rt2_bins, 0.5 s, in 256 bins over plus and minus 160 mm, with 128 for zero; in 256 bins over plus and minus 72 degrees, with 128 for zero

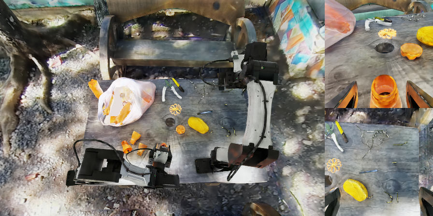R 274 -361 309, 48 -2 -88, -2 -100 2, 98. L 102 -57 51, 94 -26 -24, -27 -96 -5, 60. Camera -156 -42 937, 47 -3 -88, -9 -100 -1

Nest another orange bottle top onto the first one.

0 128 128 128 128 128 128 0 102 173 150 140 142 120 129
